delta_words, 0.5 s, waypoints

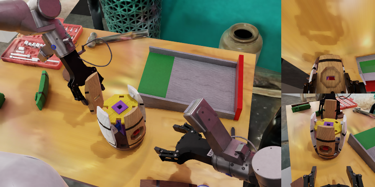R 21 601 333, -69 47 55, 63 1 78, 68. L -185 622 502, 36 87 -35, 60 7 79, 61. Camera 725, -6 78 62, 100 8 0

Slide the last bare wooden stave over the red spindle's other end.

R right 0 tipaway 0 open 1 L right 27 down 10 near 11 tipaway 5 cw 12 close 41
